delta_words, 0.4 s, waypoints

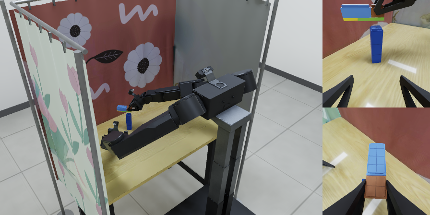R -205 1109 1617, -79 61 10, 12 -1 99, 30. L -249 1190 1476, 27 24 93, 96 0 -28, 76. Camera 1269, 0 56 83, 100 0 0

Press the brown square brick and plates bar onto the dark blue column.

R left 5 down 11 near 13 ccw 2 close 30 L near 1 tipaway 0 open 1
